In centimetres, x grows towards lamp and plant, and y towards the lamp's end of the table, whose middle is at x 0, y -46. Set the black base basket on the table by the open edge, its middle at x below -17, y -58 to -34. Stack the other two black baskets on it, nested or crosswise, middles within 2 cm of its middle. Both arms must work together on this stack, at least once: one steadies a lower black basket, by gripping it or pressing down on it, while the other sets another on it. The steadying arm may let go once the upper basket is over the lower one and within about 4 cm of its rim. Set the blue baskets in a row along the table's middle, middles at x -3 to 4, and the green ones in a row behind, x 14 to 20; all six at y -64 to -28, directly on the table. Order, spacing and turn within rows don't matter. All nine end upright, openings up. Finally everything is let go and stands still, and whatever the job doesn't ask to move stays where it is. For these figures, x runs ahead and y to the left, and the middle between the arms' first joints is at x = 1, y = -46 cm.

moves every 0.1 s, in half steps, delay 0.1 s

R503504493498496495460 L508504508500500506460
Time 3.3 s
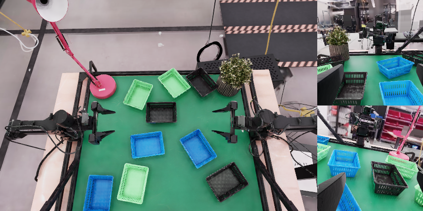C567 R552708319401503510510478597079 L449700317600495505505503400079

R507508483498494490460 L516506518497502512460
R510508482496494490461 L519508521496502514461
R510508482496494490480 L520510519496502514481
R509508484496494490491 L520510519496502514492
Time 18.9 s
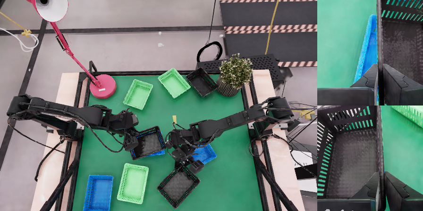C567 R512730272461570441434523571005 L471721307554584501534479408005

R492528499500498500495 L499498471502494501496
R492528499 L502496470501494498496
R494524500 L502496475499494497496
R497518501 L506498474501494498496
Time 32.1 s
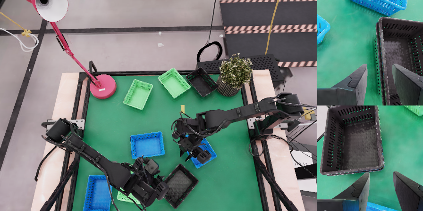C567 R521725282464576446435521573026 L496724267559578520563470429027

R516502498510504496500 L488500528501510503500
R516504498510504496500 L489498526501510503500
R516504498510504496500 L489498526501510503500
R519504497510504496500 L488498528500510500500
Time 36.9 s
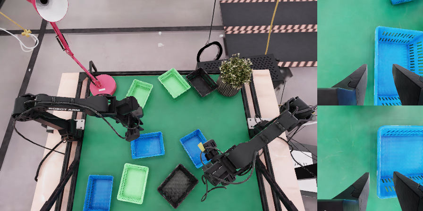C567 R549728278480597511453481586026 L475721317554584490515479403027

hold
hold
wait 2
R499508502 L503510497
R500516504 L504522491
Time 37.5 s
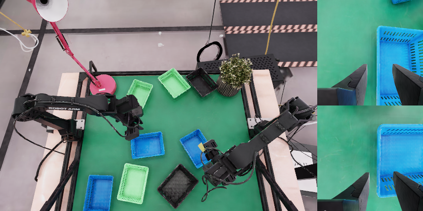C567 R550728278480597511453480586026 L475721317554584489513479403027

R498518504 L505528489502502501500
R498514504503500499500 L506526492
R497516501 L505526493
R496516500 L504528495
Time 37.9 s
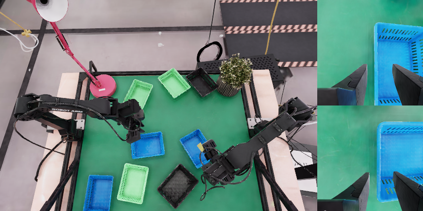C567 R550731279481597512454480586026 L476725315554584489512480403027

R497518503 L504530495
R497518503 L504530495
R497518503 L505530493499502502500
R495518502 L505530493
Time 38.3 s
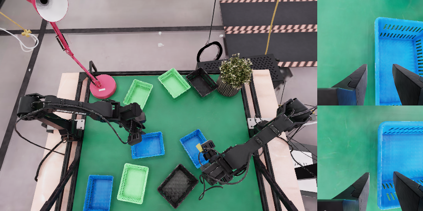C567 R549735280481597513454480586026 L477732314553584489512480403027

R497518503 L507530494
R497514501 L504526495
R497514501 L503522497
R496512500 L503522497
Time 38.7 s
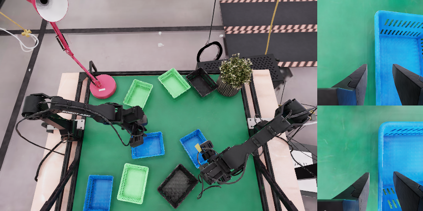C567 R548738280481597513454480586026 L478737313553584488511479403027

R497512501 L503522497
R497510501 L503520497
R497510501 L502518496
R497508501 L501512498
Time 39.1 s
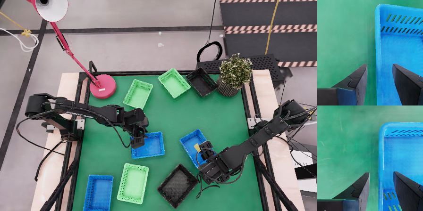C567 R548740280481597513454480586026 L479740313553584488511479403027

R498504499500500500474 L500508500500500500473
R501504498500500500474 L500506500500500500473
R500502500500500500485 L500504500500500500485
hold
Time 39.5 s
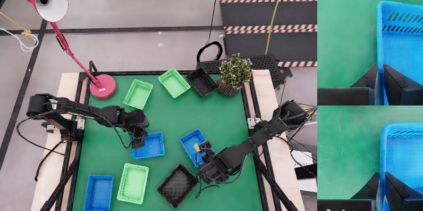C567 R547741280480597513454479586004 L479741312553584488511479403005

hold
hold
R501488498 L498490499
R500476500 L500478500
R498470499 L502468501
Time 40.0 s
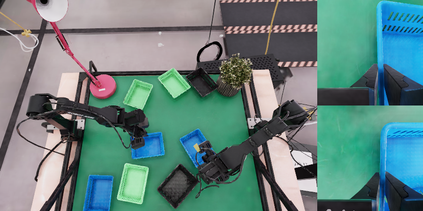C567 R547740280481597513454479586004 L479741312553584488511479403005

R498468499 L502468501
R498480499 L500480500
R500492500 L501492503
hold
